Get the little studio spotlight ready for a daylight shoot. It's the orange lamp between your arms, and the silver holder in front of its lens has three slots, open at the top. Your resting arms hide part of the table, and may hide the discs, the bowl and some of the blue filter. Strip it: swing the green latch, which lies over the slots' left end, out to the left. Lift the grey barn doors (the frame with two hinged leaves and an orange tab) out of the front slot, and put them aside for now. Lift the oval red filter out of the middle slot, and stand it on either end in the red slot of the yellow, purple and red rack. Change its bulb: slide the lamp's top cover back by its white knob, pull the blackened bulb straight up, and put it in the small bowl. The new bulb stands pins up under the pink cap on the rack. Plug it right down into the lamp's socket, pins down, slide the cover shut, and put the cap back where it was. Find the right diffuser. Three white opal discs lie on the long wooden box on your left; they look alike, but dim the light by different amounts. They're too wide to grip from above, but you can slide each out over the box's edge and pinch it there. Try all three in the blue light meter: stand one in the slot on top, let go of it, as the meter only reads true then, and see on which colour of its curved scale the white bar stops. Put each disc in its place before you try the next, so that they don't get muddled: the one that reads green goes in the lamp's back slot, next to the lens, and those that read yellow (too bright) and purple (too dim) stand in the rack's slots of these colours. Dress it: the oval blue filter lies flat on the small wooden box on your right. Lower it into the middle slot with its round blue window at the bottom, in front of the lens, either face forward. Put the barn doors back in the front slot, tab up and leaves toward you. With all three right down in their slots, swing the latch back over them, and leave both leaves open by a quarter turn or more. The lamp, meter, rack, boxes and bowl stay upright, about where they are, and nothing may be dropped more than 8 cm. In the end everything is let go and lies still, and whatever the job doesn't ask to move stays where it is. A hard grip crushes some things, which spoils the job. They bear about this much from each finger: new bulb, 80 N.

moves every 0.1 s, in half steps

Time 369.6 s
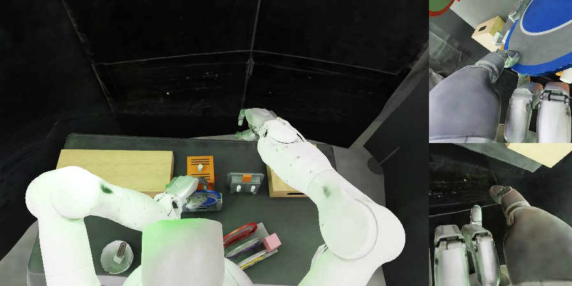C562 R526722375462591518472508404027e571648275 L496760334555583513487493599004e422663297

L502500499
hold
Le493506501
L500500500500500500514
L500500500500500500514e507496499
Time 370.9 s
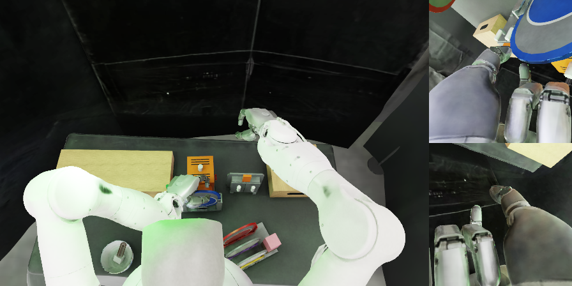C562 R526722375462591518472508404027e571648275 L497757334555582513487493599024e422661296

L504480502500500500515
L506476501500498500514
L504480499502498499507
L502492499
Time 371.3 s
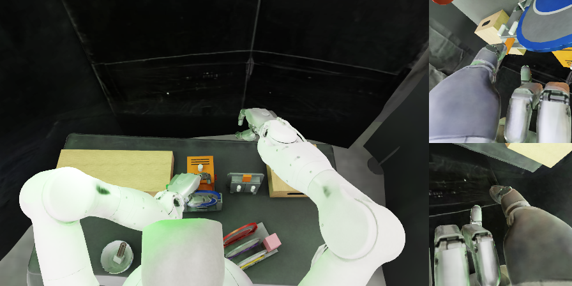C562 R526722375462591518472508404027e571648275 L498753333555582514487492599037e421658295

hold
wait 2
R510524490502498496500e501504502
R529586466501488486500e509514508
R547648431498476478500e515528516
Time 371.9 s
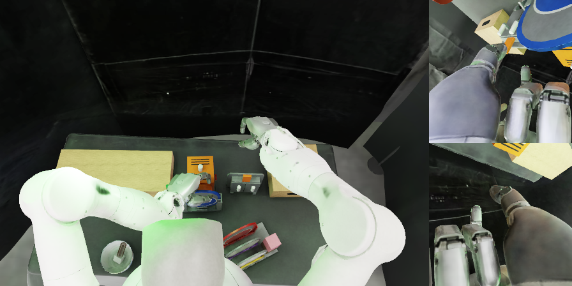C562 R531735370467593517479510403027e572650276 L498753333555582514487492599037e421658295

R548670397495468478500e518534519
R535646384494466487500e517530515
R517592414495476494500e510520510
R507536464496490498500e504508505
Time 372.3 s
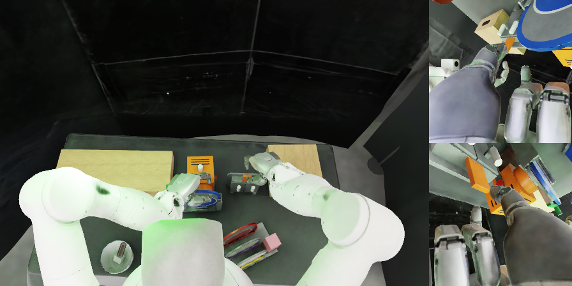C562 R537760351473596508500508400027e575655279 L498753333555582514487492599037e421658295

R501506494
hold
hold
hold
R498512501500502500500
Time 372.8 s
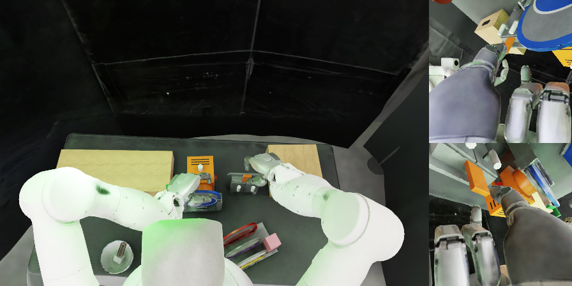C562 R537760351473596507500507400027e575655279 L498753333555582514487492599037e421658295

R497520503
R497522503500504500500
R498512501
R498512501500502500493
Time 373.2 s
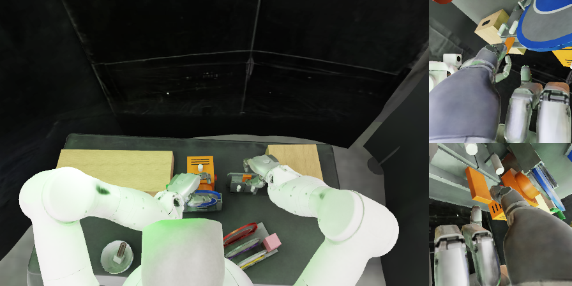C562 R536764351473596507498507400027e574657281 L498753333555582514487492599037e421658295

R497516503502502499493
R497516503
R498514501500502500500
R498510501
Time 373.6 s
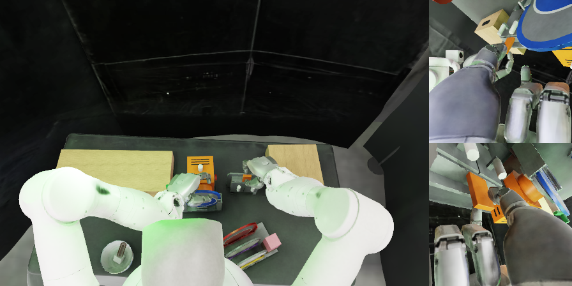C562 R536767351474596508497507400022e573659283 L498753333555582514487492599037e421658295

R498504501500502500479
R501502502500502500479
hold
hold
